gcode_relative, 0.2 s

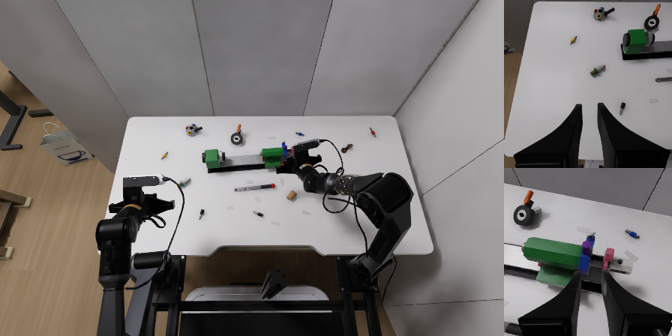R 386 -114 110, 76 22 -61, 29 -96 2, 22. L 168 316 258, 64 3 -77, 5 -100 0, 16. Camera -126 32 1012, 46 0 -89, 0 -100 0

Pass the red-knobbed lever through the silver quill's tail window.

T1 G91 G1 X-13.9 Y13.9 Z-6.6 A-4.1 B6.7 C11.3 S48.3
T2 G91 G1 X0.0 Y0.0 Z0.0 A0.0 B0.0 C0.0 S16.5
